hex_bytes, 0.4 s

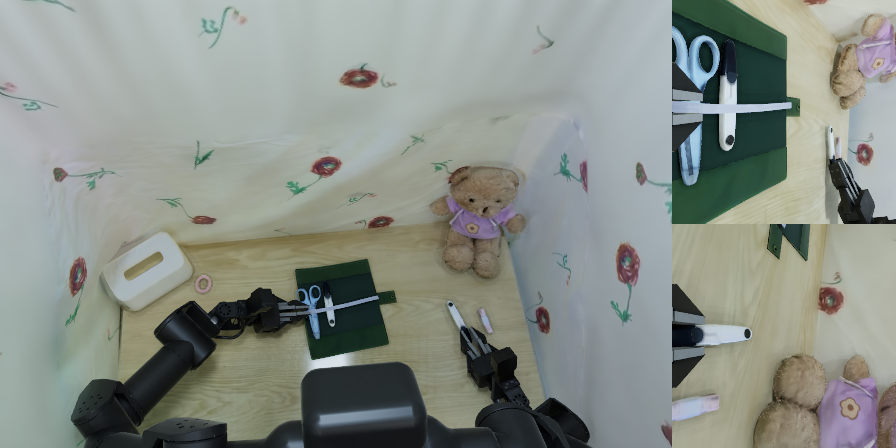R 316 1342 287, -33 41 85, 93 0 37, 17. L -83 1335 346, 86 47 17, 20 0 -98, 10. Camera 1366, 0 92 40, 100 0 0

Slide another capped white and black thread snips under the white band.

92C3E888474080784BFFF800800800800800800FFF
